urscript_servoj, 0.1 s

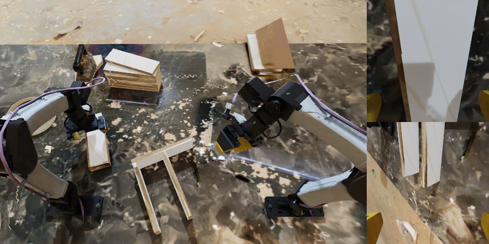R joints 42 81 79 -77 -41 19, 125 -142 241, -33 59 -73, 33 -65 -68, 94. L joints -5 93 62 -61 0 -24, 267 377 75, -2 1 -100, 32 -95 -1, 93. Camera -155 -11 859, 52 1 -85, 1 -100 -1
servoj([0.7329, 1.4179, 1.3853, -1.3376, -0.7215, 0.3271]) # right
rq_move(2) # right
servoj([-0.0891, 1.6210, 1.0885, -1.0616, -0.0051, -0.4113]) # left
rq_move(3) # left

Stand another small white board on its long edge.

rq_move(0) # right
servoj([-0.0879, 1.6111, 1.0902, -1.0539, 0.0007, -0.4064]) # left
rq_move(0) # left
